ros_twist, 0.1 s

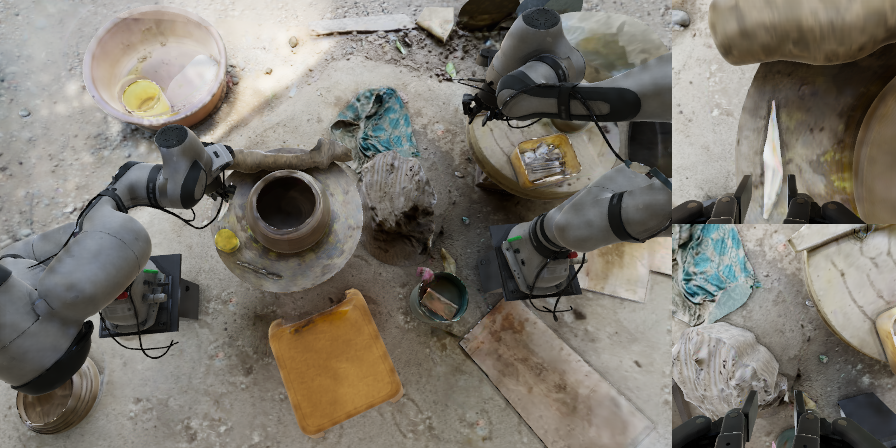R 330 -442 529, 0 0 -100, -30 -95 0, 35. L 213 326 412, 0 1 -100, -26 -96 -1, 34. Camera -230 -1 1448, 30 -1 -95, -9 -100 -2

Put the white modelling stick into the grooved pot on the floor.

right_twist: {linear: {x: 0.000, y: 0.000, z: 0.000}, angular: {x: 0.00, y: 0.00, z: 0.00}}
right_gripper: {position: 0.034}
left_twist: {linear: {x: 0.002, y: -0.003, z: -0.077}, angular: {x: 0.00, y: 0.00, z: 0.00}}
left_gripper: {position: 0.034}
